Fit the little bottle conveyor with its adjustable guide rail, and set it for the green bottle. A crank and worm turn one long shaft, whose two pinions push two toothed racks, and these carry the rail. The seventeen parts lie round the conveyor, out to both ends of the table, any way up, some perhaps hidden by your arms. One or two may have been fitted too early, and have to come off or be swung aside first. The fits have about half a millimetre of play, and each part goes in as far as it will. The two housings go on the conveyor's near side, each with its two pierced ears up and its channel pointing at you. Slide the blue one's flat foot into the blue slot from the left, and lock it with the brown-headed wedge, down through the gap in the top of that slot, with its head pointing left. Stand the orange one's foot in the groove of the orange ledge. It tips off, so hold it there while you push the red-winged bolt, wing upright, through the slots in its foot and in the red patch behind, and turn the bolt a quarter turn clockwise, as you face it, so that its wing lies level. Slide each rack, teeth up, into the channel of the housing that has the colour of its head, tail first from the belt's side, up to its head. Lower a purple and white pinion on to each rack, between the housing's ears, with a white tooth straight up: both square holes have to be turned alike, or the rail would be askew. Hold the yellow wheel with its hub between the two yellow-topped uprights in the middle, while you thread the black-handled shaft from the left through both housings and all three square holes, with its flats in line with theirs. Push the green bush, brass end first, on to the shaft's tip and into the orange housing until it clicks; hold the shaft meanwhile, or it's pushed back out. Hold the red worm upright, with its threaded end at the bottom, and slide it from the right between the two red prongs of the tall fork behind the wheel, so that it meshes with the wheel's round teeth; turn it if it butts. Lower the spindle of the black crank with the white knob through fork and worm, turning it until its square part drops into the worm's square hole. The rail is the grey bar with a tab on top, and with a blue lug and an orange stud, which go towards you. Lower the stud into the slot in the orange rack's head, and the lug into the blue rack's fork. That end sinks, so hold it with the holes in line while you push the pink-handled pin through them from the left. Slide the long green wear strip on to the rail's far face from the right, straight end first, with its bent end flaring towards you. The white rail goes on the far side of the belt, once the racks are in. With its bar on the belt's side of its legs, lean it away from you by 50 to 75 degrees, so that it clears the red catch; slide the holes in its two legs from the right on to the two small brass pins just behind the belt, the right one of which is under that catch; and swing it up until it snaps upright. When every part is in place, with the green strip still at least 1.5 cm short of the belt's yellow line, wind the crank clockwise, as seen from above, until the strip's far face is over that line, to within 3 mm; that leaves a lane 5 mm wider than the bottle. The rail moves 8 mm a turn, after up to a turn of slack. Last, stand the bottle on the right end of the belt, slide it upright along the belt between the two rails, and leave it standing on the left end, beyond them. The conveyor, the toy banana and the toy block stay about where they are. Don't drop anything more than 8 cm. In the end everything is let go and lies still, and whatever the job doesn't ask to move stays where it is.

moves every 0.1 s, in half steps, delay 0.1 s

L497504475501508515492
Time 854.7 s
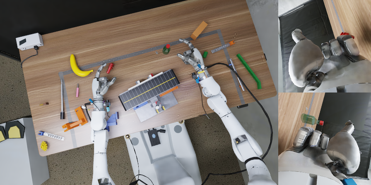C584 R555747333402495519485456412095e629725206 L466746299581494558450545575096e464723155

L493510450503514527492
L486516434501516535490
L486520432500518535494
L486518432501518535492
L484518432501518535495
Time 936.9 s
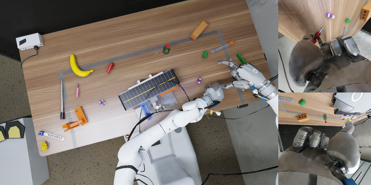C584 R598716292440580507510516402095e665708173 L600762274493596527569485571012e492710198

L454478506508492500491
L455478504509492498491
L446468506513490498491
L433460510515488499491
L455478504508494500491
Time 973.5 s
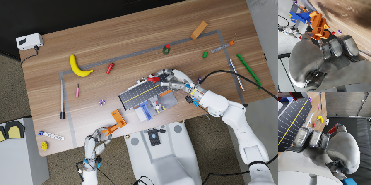C584 R523712285404513476509434426028e637723202 L463757220576535555443495582027e469717105

R526556503513490484490 L542470484505518517490
R528560503518484483490 L554470482506524523490
R525552507513490486490 L539472485505518515490
R525552507513492484490 L539474485505518515490
R528558505520486481490 L552472481506522522490
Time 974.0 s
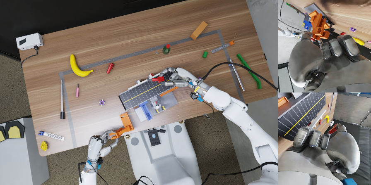C584 R529724287409529471509444417028e649715203 L474751217578545544459484590027e467713102

R525548507513490486490 L541474487505518515490
R526552505511490486490 L543472486505518515490
R529556506519486483490 L554470482506524523490
R525548507513492486490 L541474486505518515490
R525548507513492486490 L541474486505518515490
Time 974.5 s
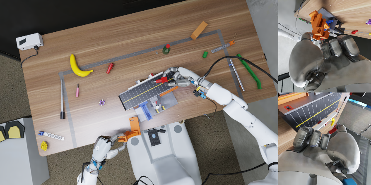C584 R535735289417545467511456411028e654710204 L485745213576556532479475594027e465710099

R529554506519486483490 L554472482506524522490
R525546507513490486490 L541474487505518515490
R523544506511492486490 L541476486505518517490e479474492
R525546509517488485490 L554474482504522523490e475470491
R521538508510492488490 L544472484505518515490
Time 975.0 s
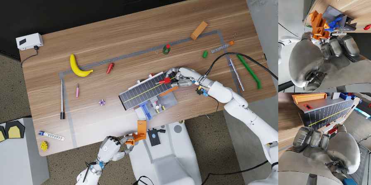C584 R541746290427561468516469406028e656707205 L497739210569569522501469595027e461705098

R510518502 L546476484505520515490
L554474482504524521490
L543472486505518517490
L546474484505520517490
L557474480504524521490
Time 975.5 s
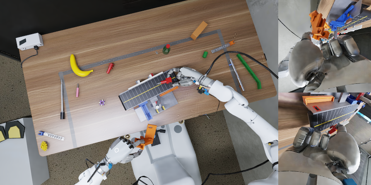C584 R543749291429563467516469406028e656707206 L507734207562577515519467593027e457701097

L543474486505518515490
L545476486505520517490
L554474484506524523490
L543472486507520518490
L545474490507518518490
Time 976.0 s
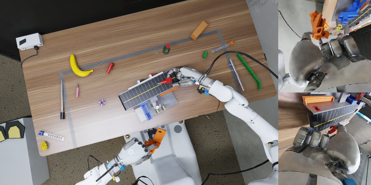C584 R543749291429563467516469406028e656707206 L520728202549587508542468585027e451696102

L554476492508522524490
L567466490513528529490
L564468494514528531490
L561474501516526532490
L558478507518524532490
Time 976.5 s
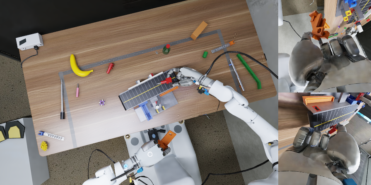C584 R543749291429563467516469406028e656707206 L532723202532594507560474575027e443692111

L550484518520522534490
L544486525524522535490e455464628
L533490539529520538490e479516630
L534480557536516537490
L539476573540514536490e528590654
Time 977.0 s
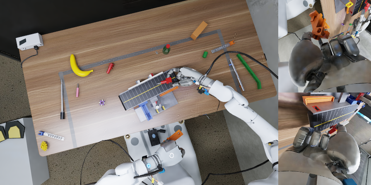C584 R543749291429563467516469406028e656707206 L543724203509599514576484563027e434687135

L544474580544516535490e549594662
L549470585545516529490
L546472580540514524490
L534494576534510523490
L529504575530510522490
